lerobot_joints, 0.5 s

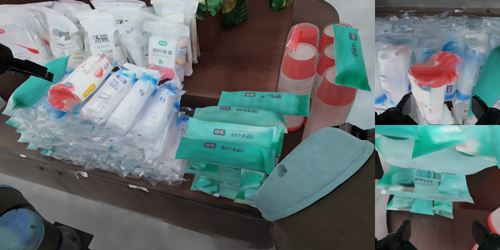R joints 58 -85 123 -111 -51 -311, 480 -329 234, 14 66 -74, 98 -1 17, 88. L joints 72 -128 112 -103 -81 -15, 370 454 537, 49 2 -87, -1 100 2, 88. Camera -18 -220 965, 55 33 -77, 33 -93 -17
{"right_j1.pos": 58.0, "right_j2.pos": -84.9, "right_j3.pos": 122.9, "right_j4.pos": -111.1, "right_j5.pos": -51.5, "right_j6.pos": -310.6, "right_grip.pos": 100, "left_j1.pos": 72.4, "left_j2.pos": -127.6, "left_j3.pos": 112.3, "left_j4.pos": -103.4, "left_j5.pos": -81.1, "left_j6.pos": -14.5, "left_grip.pos": 100}

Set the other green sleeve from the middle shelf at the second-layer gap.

{"right_j1.pos": 65.6, "right_j2.pos": -92.5, "right_j3.pos": 118.1, "right_j4.pos": -117.2, "right_j5.pos": -48.7, "right_j6.pos": -302.6, "right_grip.pos": 100, "left_j1.pos": 72.4, "left_j2.pos": -127.6, "left_j3.pos": 112.3, "left_j4.pos": -103.4, "left_j5.pos": -81.1, "left_j6.pos": -14.6, "left_grip.pos": 100}
